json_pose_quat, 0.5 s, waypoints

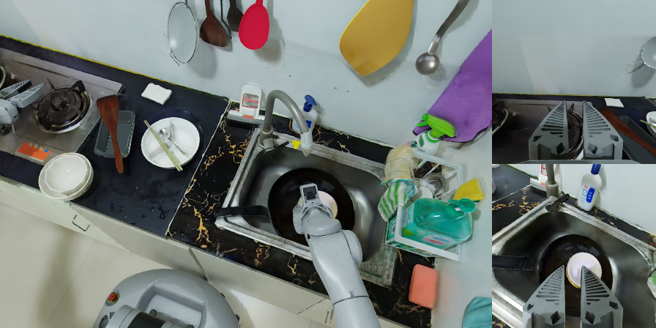R 579 -355 208, 52 13 -85, 46 -87 15, 39. L 609 540 373, 93 4 -38, 4 -100 0, 39. Camera 184 -309 1157, 44 16 -88, 34 -94 -1
{"right": {"position": [0.579, -0.355, 0.208], "rotation": [0.008, 0.927, 0.251, 0.277], "gripper": 0.039}, "left": {"position": [0.609, 0.540, 0.373], "rotation": [0.011, -0.830, -0.017, -0.558], "gripper": 0.039}}

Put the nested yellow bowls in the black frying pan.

{"done": true}
